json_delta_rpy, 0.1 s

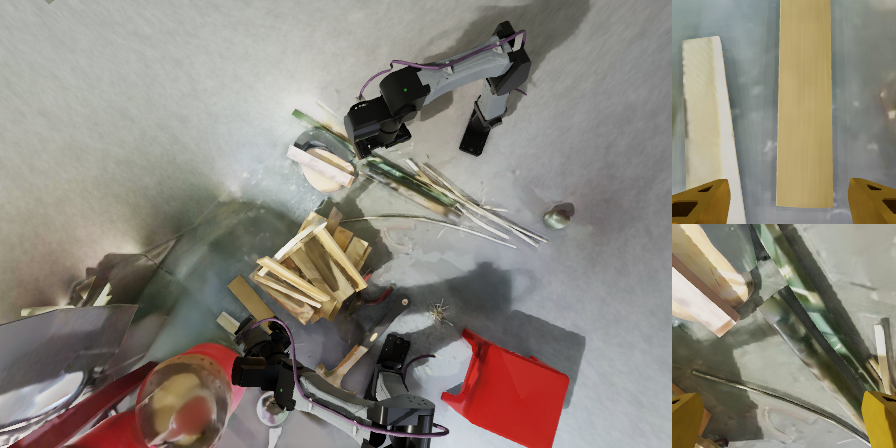R 264 -136 179, 4 4 -100, -67 -74 -5, 78. L 360 422 76, 54 -23 -81, -38 -93 1, 57. Camera 233 219 1007, 6 -15 -99, -92 -39 0

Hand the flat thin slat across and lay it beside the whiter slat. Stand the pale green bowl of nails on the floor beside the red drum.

{"right": {"grip": 0.86}, "left": {"position": {"x": -5.6, "y": 5.4, "z": 19.6}, "rotation": {"roll": -0.1, "pitch": 0.2, "yaw": 0.1}}}
